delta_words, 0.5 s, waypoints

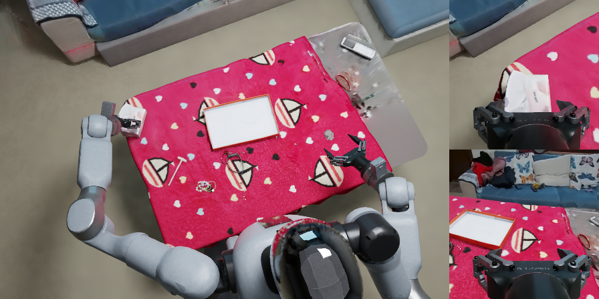R 403 1241 318, -39 58 71, 86 -3 50, 102. L -407 1397 457, 10 90 43, 97 0 -22, 102. Camera 1479, 0 97 23, 100 0 0

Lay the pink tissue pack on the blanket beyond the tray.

L right 1 down 49 away 6 ccw 1
